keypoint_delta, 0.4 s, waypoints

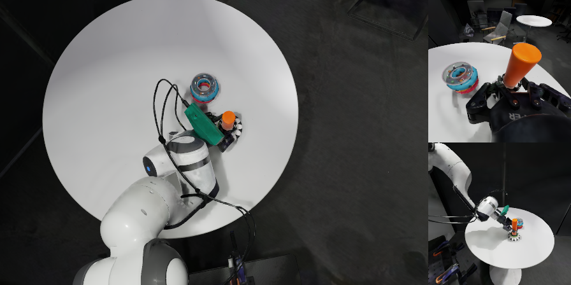R 35 1195 330, 63 58 52, 65 -1 -76, 59. Camera 1294, -1 98 22, 100 1 0

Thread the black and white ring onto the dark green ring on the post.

R503527508519501473469503535
